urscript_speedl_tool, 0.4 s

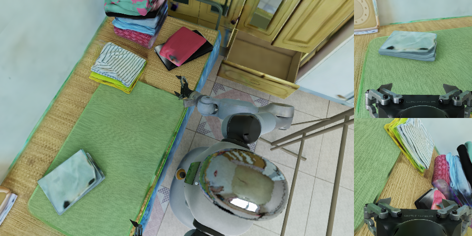R -13 1116 577, -56 47 68, 8 -79 61, 103. L -255 1054 -205, -66 58 48, 60 2 80, 103. Camera 1233, 0 95 30, 100 0 0

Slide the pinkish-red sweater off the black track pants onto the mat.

speedl(in_tool([-0.093, 0.038, 0.043, -0.14, -0.21, -0.29]), a=5) # right
rq_move(0) # right
speedl(in_tool([0.000, 0.000, 0.000, 0.00, 0.00, 0.00]), a=5) # left
rq_move(0) # left
